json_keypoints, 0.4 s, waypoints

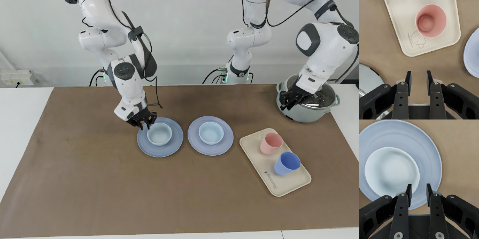R 511 -160 95, 0 7 -100, 7 -99 -7, 28. L 505 450 219, 0 -9 -100, 7 -99 9, 27. Camera 1024 -25 892, -57 3 -82, 3 100 1
{"right": {"points": [510.7, -169.1, 214.9, 509.5, -136.5, 97.0, 512.9, -184.3, 93.5]}, "left": {"points": [504.2, 460.4, 338.5, 506.3, 426.4, 221.0, 502.9, 473.5, 216.9]}}

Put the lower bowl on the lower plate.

{"right": {"points": [466.9, -194.5, 259.4, 464.3, -160.0, 142.0, 467.5, -208.2, 137.7]}, "left": {"points": [504.3, 460.5, 338.6, 506.3, 426.1, 221.1, 502.8, 474.0, 216.9]}}
